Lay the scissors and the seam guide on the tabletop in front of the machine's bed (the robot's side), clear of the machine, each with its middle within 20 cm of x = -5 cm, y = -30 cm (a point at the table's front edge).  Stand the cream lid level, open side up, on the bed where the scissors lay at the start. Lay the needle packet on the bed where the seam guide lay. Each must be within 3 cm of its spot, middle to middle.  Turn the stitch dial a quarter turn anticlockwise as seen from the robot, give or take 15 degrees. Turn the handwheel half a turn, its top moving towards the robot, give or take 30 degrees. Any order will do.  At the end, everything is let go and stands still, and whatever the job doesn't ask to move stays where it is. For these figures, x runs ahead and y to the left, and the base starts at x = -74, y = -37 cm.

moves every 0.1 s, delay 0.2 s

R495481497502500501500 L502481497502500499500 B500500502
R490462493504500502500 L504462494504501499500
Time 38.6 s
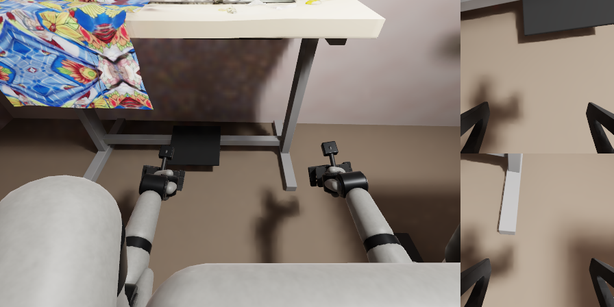C546 R587664380512568572598481501089e575608263 L443666378487570570598522497090e454608263

R489452492505500502500 L504452493506501498500
R492456490504500501500 L500457490505500498500
R490459488504500501500 L503459489504500498500
R489458489504500502500e493506488 L505459490504500498500
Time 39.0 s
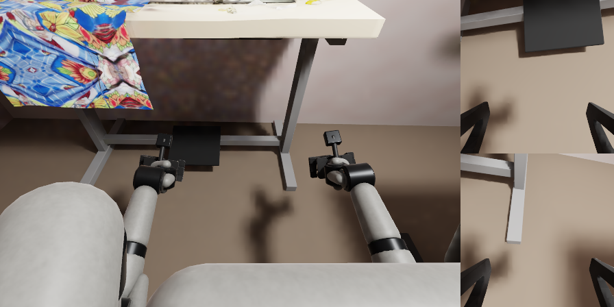C546 R583645378511563577599483500089e576609258 L446647377490564576598518498090e453609258

R489457490504500502500e491506491 L504456492504500499500e503503492
R488456491505499503500 L504456492504500499500e503503495
R486455491505499503500 L505456493505501498500
R487456491504499503500 L506455493505501497500
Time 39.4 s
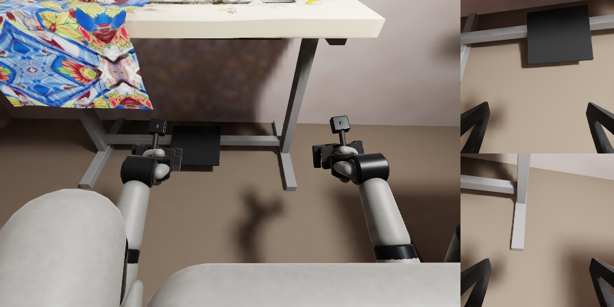C546 R580629375510559580599484499089e575610255 L447631374491561579599517499090e452610255

R486456491504499503500 L507455493505501497500
R488453492505500502500 L508455493505501497500
R488451493506500502500 L507455494505501497500
R487449494506499502500 L507452495505501497500
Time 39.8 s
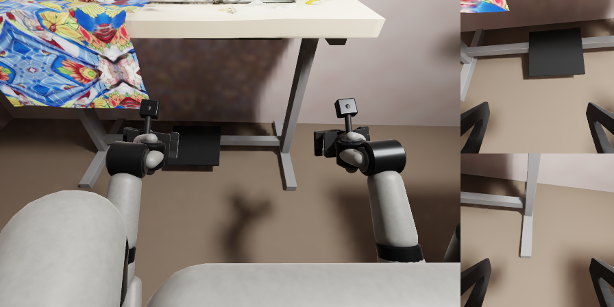C546 R575612371507555583599487499089e574611255 L449612370492555583599514500090e452610254

R487450494506499502500 L507451495506501498500
R492451500503498501500 L504451494506501500500
R496468499502499500500 L501468497
R497480497503500500500 L500485499
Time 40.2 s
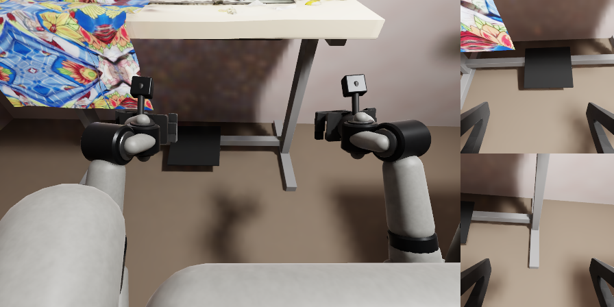C546 R570595368505549587600492499089e577607259 L452595367496550587600509500090e447606257

R498493493 L499496499
R495481496500500501500 L501480496500500500500e498473492
R495477498502500500500 L500479497e502474492
R497482496 L501486499
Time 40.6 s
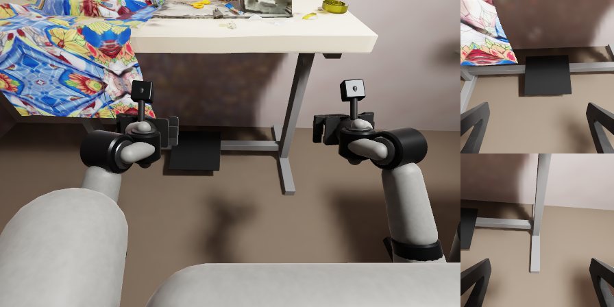C546 R568594372503547588600493500089e579604260 L452593370495547588600509501090e442601256

R495475497502500501500 L502474498503500499500
R496480495 L503479497
R497482495502501500500 L501488498
R495476497502500500500 L502476496501500499500
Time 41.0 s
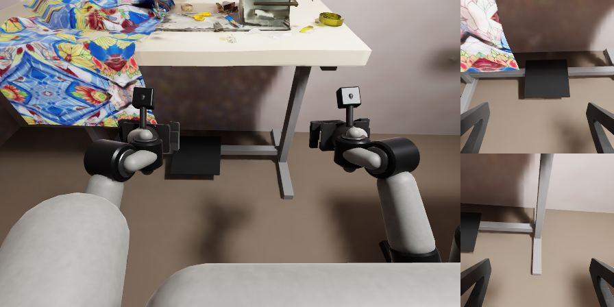C546 R563599368502545589600494501089e576608254 L449598365495545589600508502090e440605248

R495480495 L501480496e502471491
R498482495 L500487499
R494476497502499500500 L502474497502500500500
R494479495 L503480497e499471491
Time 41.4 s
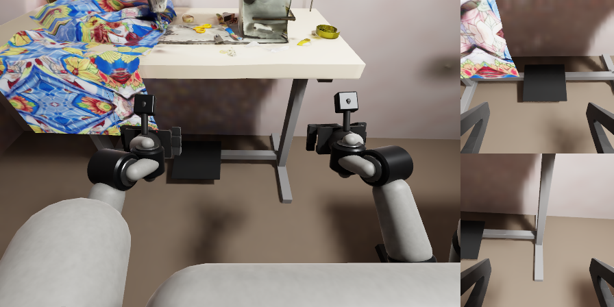C546 R564597371503542591600494499089e578605254 L452597369496543590600506501090e441601250

R497483494501501500500 L501488498
R495477497502500500500 L503476496502501499500
R494479495 L502479497e498472491
R498483495501500500500 L500488499
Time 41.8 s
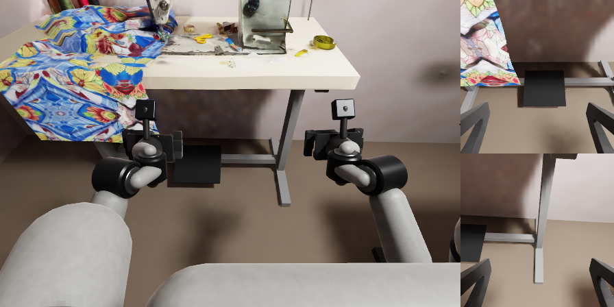C546 R563607369503540592600494500089e579612250 L454606367497541591600505501090e441608247

R494478497502500501500 L502477497502500500500
R494478494502500501500 L502480497e499474493
R492469498504500501500 L503470497503501499500
R495476494 L504477496
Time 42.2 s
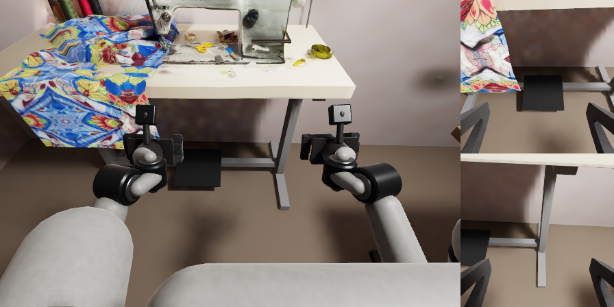C546 R560603368501537593600496500089e577607247 L453602366497538592600505502090e439603243

R497482493500500500500 L502487497
R496477495502499501500 L503476496501500499500e500473494
R496476494501500501500 L500481497e507476493
R492468497504500501500 L502468497503500499500
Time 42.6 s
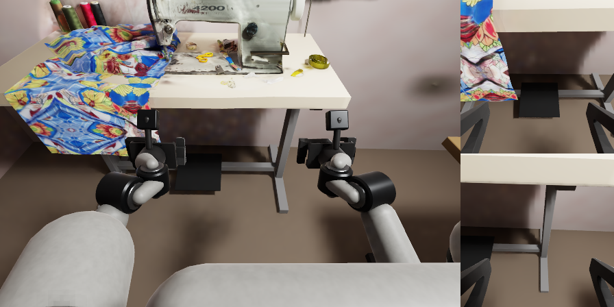C546 R559606365501534594600497500089e577609243 L455605363499535594600503500090e438603239

R493474493501500500500 L502475496
R492468496504500501500 L503469497503501499500
R495475494501500501500 L504477496501500499500e505472493
R497484494 L502486497
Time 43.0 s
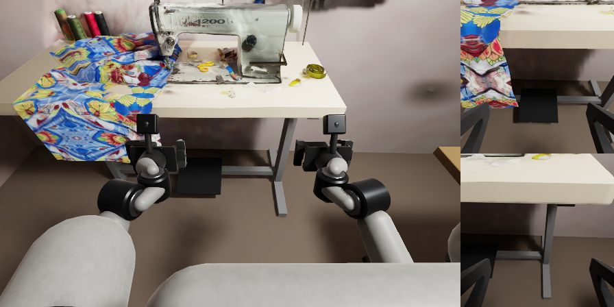C546 R557606364500530595600498500089e577609241 L456605362498531595600501501090e439603237

R495476496502500501500 L503476497502501499500
R495478494501500500500 L502478497e499472494
R492469495503499501500 L504469496503501499500
R495473493501500501500 L503476496501500500500
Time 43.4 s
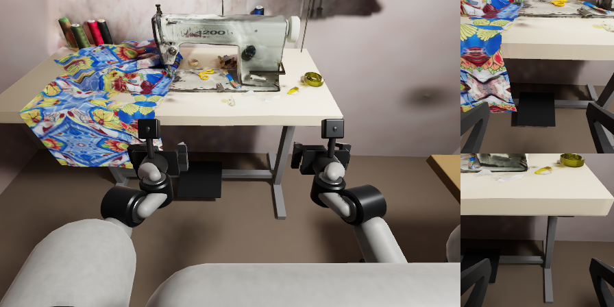C546 R554604365500528596600499500089e575606241 L456603363499529596600500501090e439600237

R497483495 L501487497
R499493496 L501494499e505490497
R499497498 Le505498498
R499499498
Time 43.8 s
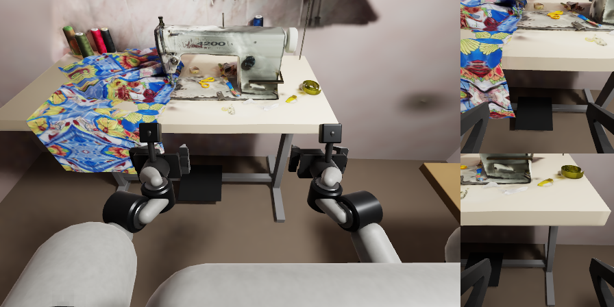C546 R555607362500527596600500500089e577608237 L459606361500527596600499500090e440601235

R499499498
hold
R500498499
hold
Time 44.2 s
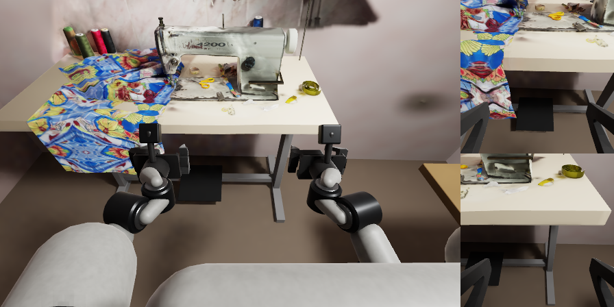C546 R555607362500527596600500500089e577608237 L459606361500527596600500501090e441602235

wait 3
B504497502
B508494503
B512491504
R501498500 B514489505
R501498501 B515488506
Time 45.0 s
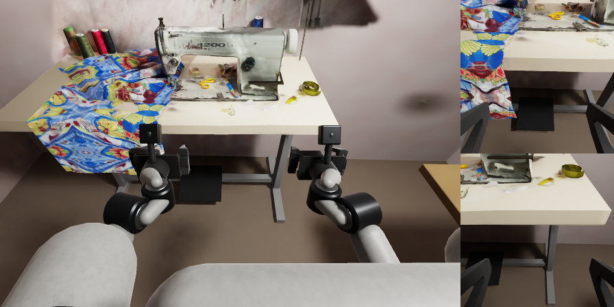C546 R555608362500528596600500500089e577608237 L459606362500527596600500500090e441602235

R500498501 B515488506
R500498500 B515487506
B515487505
B515487505
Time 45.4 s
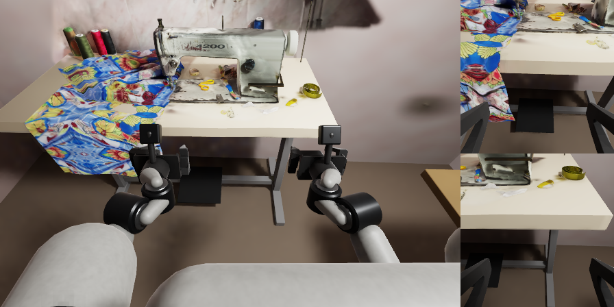C546 R555609362500528596600500500089e577610237 L459608361500527596600500501090e441604235

B516488505
B516488505
B516488506
B515488506
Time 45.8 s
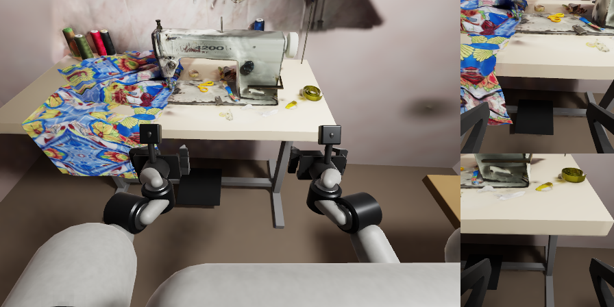C546 R554609360500527596600500500089e576610236 L458608360499527596600500501090e440604233

B515487505
B515488505
B515488505
B515488506
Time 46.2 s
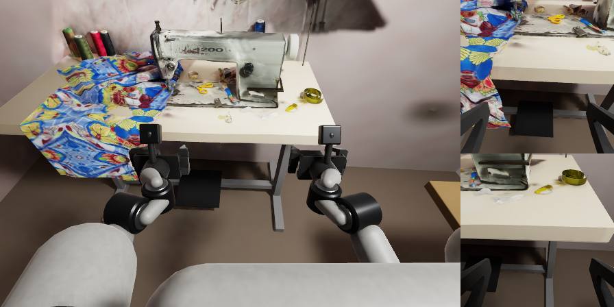C546 R552608360500527596600500500089e574608235 L456606360500527596600500500090e438602233

B515487506
B515487506
B515487505
B515488505
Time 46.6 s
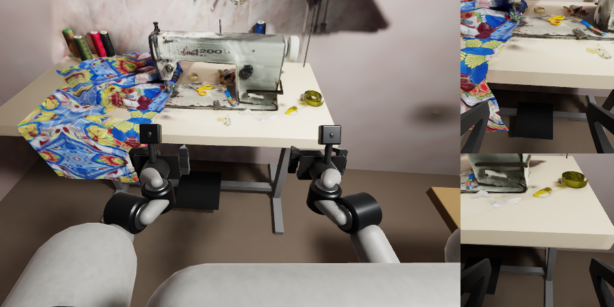C546 R550611361501527596600500499089e571611236 L455609362501527596600500499090e435605235

B515488506
B515488505
B515488505
B515487506
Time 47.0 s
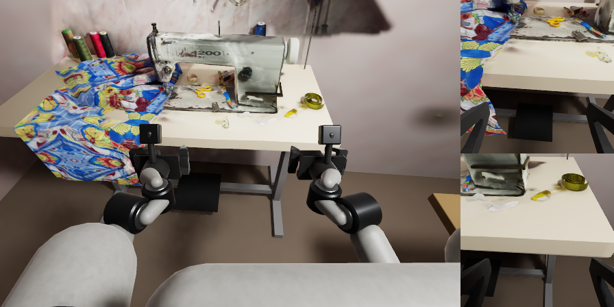C546 R554607363499527596600500501089e577607238 L458606361499527596600500502090e441601234

B515487506
B515487506
B515488505
B515488505
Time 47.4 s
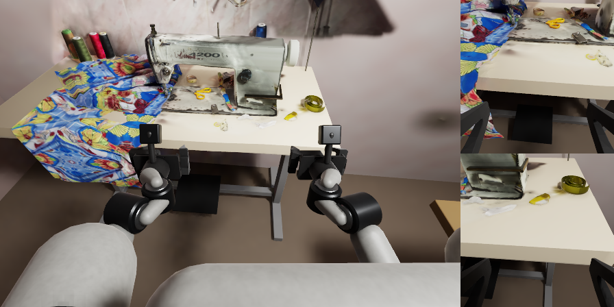C546 R553610361499527596600500501089e576610236 L457608360499527596600500501090e440604233

B515488505
B515488506
B515488506
B515487506
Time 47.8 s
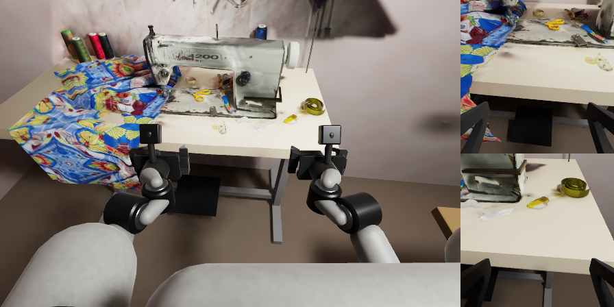C546 R553610362500527596600500500089e575611237 L458609361499527596600500501090e440604234

B515487506
B515487505
B516488505
B516488505
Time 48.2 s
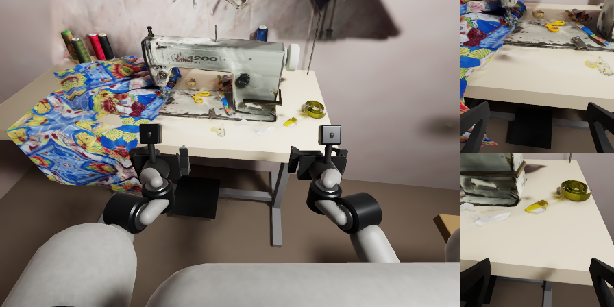C546 R554609362499527596600500501089e576609237 L458607361499527596600500501090e441603234

B515488505
B515488506
B515487506
B515487506
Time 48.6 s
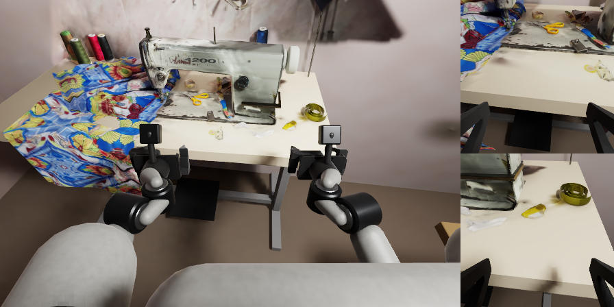C546 R547611363499527596600500501089e570612238 L451610361498527596600500502090e435605234

B515487505
B515488505
B515488505
B515488506
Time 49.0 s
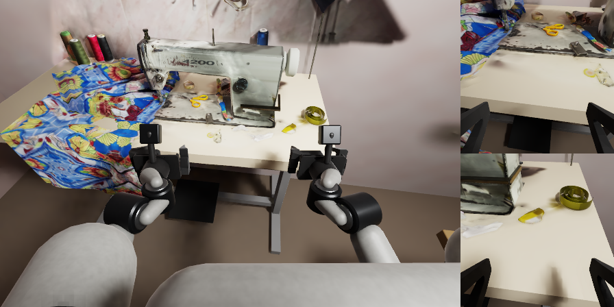C546 R552610361500527596600500500089e574610237 L457609361500527596600500500090e438604234

B515488506
B515487506
B515487505
B515487505
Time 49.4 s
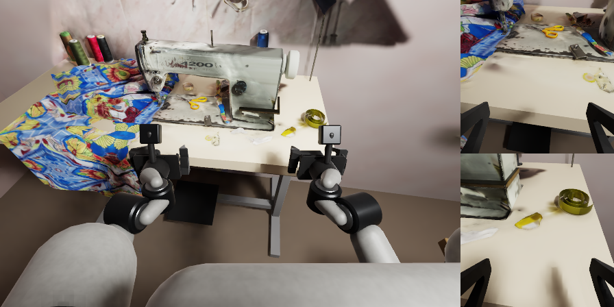C546 R555614361499527596600500501089e577615236 L459613360499527596600500501090e442608233

B515488505
B515488506
B515488506
B515488506
